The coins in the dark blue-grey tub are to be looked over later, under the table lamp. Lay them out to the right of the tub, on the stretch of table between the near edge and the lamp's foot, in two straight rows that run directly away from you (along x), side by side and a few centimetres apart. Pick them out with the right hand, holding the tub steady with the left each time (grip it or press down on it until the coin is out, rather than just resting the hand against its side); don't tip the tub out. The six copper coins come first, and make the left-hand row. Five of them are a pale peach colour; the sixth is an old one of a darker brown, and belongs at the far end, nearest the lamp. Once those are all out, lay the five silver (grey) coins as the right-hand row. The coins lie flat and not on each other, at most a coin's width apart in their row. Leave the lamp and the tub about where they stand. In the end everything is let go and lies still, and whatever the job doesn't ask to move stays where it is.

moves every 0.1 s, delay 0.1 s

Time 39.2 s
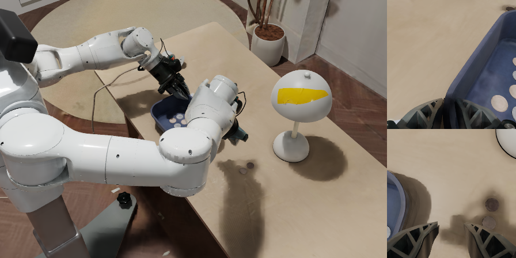C548 R527753470518595525582500443033e498665381 L497762525565571473464497407011e385711507

R475494528500492499500e499490522
R476497527500492499500
R476499526500492500500
R476500526499492500500
R476501526499492500500
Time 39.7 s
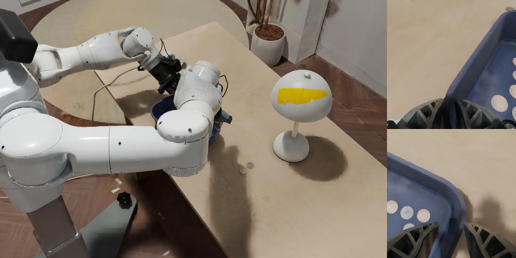C548 R515751484514595528589500455033e497664392 L497762525565571473464497407011e385711507

R476503527500492500500
R476504526500492500500
R476506525500492500500e492496526
R476508526500492500500e491495528
R480512523499493499500
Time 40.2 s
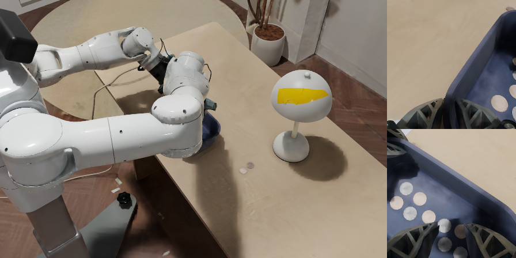C548 R502754497509595530595500469033e494664404 L497762525565571473464497407011e385711507

R481515523500494499500
R488511513500496500500
R492514508499497501500
R495517508499498500500e492503515
R490520508499498500500e491503516
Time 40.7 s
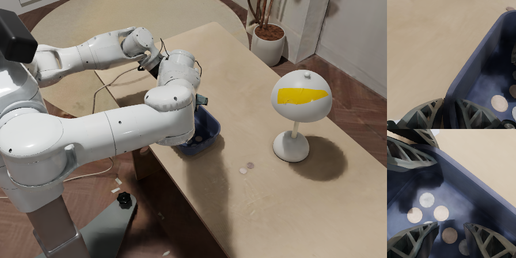C548 R496759505507595531597500476033e490666412 L497762525565571473464497407011e385711507

R496511504
R500509501
R501511500
R499513499
R499510500
